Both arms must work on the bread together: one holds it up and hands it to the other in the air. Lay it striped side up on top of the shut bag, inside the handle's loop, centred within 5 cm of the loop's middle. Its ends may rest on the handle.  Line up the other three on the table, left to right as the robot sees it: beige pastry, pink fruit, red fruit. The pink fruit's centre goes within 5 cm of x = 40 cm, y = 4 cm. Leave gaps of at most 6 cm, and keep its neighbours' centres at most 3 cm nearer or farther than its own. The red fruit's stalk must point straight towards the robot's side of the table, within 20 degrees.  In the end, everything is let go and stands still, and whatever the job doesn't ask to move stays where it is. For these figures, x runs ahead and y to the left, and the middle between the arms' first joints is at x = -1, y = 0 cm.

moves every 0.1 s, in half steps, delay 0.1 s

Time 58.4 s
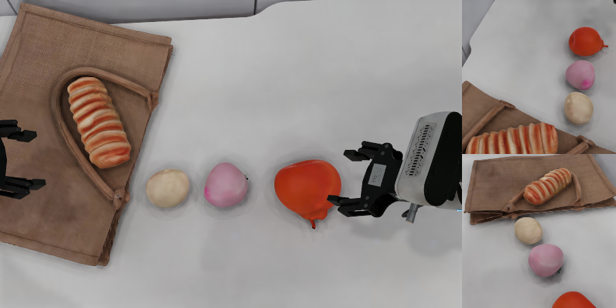C572 R542698308440576525537498593058e620610252 L440691311562577517526499404059e422603264

R556498495
R526498500
R510502500
hold
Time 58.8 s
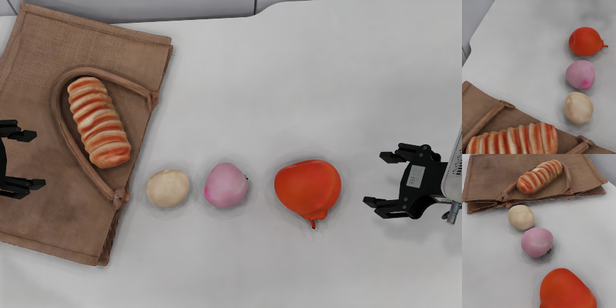C572 R549698307441577525538500592058e623610247 L440691311562577517526499404059e422603264

hold
hold
hold
hold
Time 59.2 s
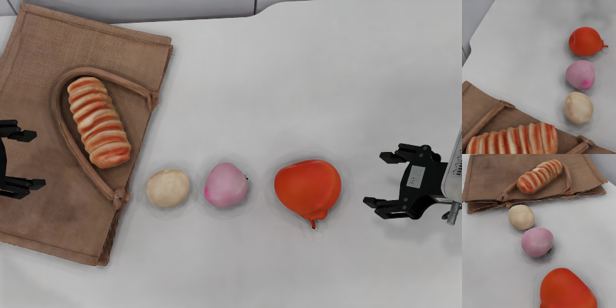C572 R549698307441577525538500592058e623610247 L440691311562577517526499404059e422603264

hold
hold
hold
hold
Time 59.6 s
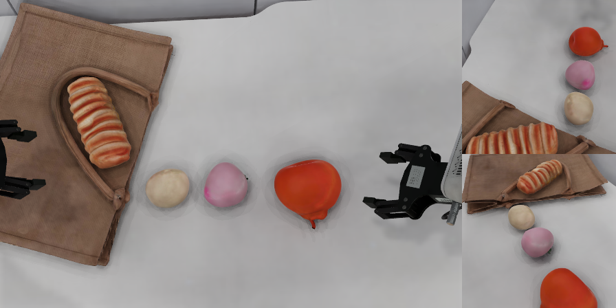C572 R549698307441577525539500592058e623610247 L440691311562577517526499404059e422603264

hold
hold
hold
hold
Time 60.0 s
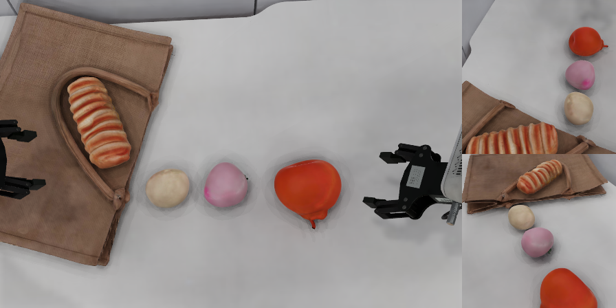C572 R549698307441577525539500592058e623610247 L440691311562577517526499404059e422603264

done
